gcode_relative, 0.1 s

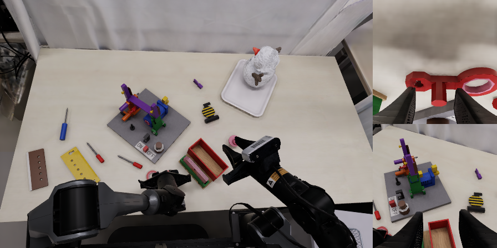R 188 -183 308, 72 45 -53, 53 -85 0, 34. L 172 -14 29, 50 7 -86, -14 99 0, 36. Camera -3 0 859, 41 -11 -91, -2 -99 11

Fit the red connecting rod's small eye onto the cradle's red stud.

T1 G91 G1 X0.0 Y0.0 Z0.0 A0.0 B0.0 C0.0 S34.2
T2 G91 G1 X0.1 Y0.2 Z-0.4 A0.0 B0.0 C0.0 S36.9
